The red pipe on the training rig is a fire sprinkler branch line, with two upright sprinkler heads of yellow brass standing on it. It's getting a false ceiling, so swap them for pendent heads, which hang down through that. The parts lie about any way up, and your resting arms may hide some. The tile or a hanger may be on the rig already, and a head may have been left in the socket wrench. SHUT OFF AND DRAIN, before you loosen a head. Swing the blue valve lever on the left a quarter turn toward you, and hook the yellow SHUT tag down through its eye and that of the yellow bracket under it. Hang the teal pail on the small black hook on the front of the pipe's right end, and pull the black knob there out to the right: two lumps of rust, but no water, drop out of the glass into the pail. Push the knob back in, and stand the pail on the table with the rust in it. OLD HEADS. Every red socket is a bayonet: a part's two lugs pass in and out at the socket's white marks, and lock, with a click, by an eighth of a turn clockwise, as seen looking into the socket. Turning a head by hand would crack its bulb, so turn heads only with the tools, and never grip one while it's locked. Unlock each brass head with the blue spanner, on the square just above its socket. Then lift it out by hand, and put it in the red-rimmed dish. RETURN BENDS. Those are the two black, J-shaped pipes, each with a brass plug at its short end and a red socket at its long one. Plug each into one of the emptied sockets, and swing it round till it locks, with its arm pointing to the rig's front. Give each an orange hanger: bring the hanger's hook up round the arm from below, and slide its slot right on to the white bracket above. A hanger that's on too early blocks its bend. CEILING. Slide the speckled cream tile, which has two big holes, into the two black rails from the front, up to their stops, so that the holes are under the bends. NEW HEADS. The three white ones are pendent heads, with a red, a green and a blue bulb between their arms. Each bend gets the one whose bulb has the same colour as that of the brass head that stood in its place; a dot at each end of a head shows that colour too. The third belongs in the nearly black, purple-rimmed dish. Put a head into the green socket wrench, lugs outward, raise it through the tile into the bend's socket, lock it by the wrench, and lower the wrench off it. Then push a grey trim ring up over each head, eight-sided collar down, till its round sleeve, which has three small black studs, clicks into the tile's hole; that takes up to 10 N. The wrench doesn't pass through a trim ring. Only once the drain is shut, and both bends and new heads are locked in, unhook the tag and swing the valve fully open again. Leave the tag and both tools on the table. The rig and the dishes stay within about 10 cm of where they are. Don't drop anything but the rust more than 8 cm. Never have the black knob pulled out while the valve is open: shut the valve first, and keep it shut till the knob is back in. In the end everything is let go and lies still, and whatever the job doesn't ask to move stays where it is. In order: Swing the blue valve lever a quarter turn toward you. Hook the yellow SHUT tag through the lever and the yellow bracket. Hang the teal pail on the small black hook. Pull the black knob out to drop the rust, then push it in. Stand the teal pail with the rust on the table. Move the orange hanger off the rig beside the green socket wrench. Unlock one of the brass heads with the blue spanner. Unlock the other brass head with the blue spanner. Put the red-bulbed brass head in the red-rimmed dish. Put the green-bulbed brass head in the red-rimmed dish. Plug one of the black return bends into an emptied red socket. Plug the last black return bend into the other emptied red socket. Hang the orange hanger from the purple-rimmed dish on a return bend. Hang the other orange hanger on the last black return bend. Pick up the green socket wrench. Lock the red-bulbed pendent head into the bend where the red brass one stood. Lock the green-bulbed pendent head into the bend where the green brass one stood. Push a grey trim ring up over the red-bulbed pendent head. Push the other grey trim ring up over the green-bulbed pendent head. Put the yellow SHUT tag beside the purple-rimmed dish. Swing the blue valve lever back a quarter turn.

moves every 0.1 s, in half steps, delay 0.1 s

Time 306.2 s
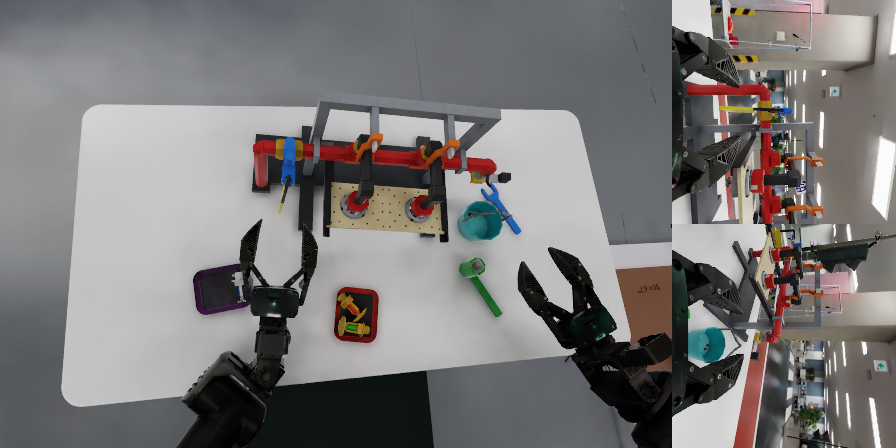C573 R618667283457510590590500544060e682605179 L507674299507481598600502493070e462651174

hold
hold
hold
hold
